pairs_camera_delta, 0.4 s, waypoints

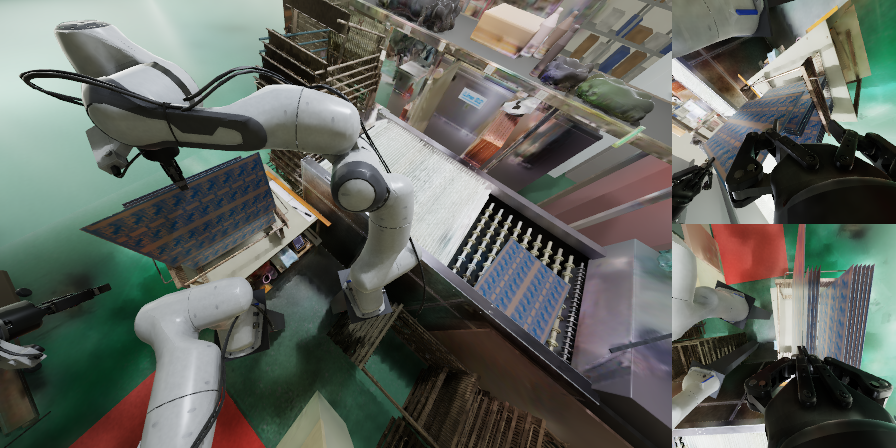R -461 -114 565, -21 56 80, -63 -70 33, 3. L -700 193 560, 23 -19 95, -93 25 27, 87. Camera 1104, 12 -46 -88

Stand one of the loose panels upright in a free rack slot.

R: position x=-4 y=+3 z=+3 rotation rx=+0.3 ry=-0.7 rz=+0.9 grip=-3 | L: position x=+0 y=+0 z=+0 grip=+1
